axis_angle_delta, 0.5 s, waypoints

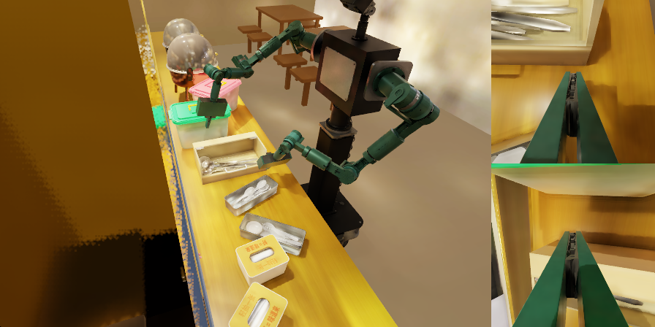R 607 -270 205, 25 -15 -96, -97 -8 -24, 0. L 354 20 72, 2 -57 -82, -100 -3 0, 0. Camera 802 1058 1012, -23 -74 -63, -95 30 0

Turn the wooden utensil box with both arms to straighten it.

right position: 0.0 0.0 -2.7; rotation: 0.80 0.49 0.34 0.2
left position: -0.1 -0.5 -1.3; rotation: 0.07 0.21 -0.98 0.3
